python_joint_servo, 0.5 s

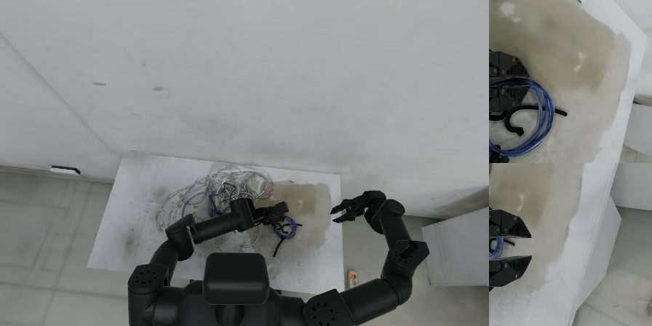R joints -76 -67 105 -62 163 30 -64, 400 -439 107, -10 33 -94, -96 -29 1, 27. L joints -41 5 -71 -81 29 52 -7, 399 -195 25, 21 -58 -79, -94 -35 0, 13. Camera 69 -16 1363, 41 2 -91, 10 -100 2
right.servo_j([-1.327, -1.168, 1.841, -1.075, 2.847, 0.520, -1.112])
right.gripper.move(0.027)
left.servo_j([-0.711, 0.087, -1.244, -1.405, 0.509, 0.911, -0.124])
left.gripper.move(0.013)

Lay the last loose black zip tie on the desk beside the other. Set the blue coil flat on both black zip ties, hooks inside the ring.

right.gripper.move(0.028)
left.servo_j([-0.715, 0.089, -1.244, -1.403, 0.512, 0.910, -0.125])
left.gripper.move(0.000)
